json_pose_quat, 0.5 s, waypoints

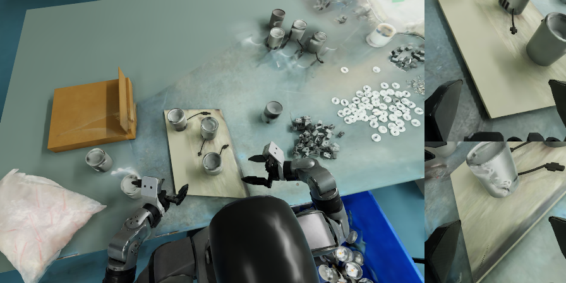R 197 -94 74, 32 80 -50, 76 -53 -36, 80. L 197 140 72, 66 -53 -53, -45 -85 28, 80. Camera 30 54 712, 40 -8 -91, -20 -98 0
{"right": {"position": [0.197, -0.094, 0.074], "rotation": [0.362, -0.806, -0.319, -0.344], "gripper": 0.080}, "left": {"position": [0.197, 0.140, 0.072], "rotation": [0.235, 0.864, -0.145, 0.422], "gripper": 0.080}}

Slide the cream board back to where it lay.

{"right": {"position": [0.197, -0.086, 0.027], "rotation": [0.361, -0.806, -0.319, -0.343], "gripper": 0.081}, "left": {"position": [0.198, 0.135, 0.025], "rotation": [0.236, 0.864, -0.146, 0.420], "gripper": 0.081}}
